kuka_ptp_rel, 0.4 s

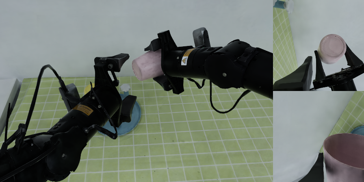R joints 36 97 -79 -1 19 93, 417 -7 252, 69 48 -55, -48 -27 -84, 70. L joints -41 74 -41 -36 -23 -73, 343 65 272, 87 -46 -17, 25 12 96, 100. Camera 29 40 575, 67 0 -74, -2 -100 -2

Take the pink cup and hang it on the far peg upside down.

R: PTP_REL {A1 -0.03, A2 -0.03, A3 0.11, A4 0.04, A5 -0.13, A6 -0.03}
R: GRIP(28.9)
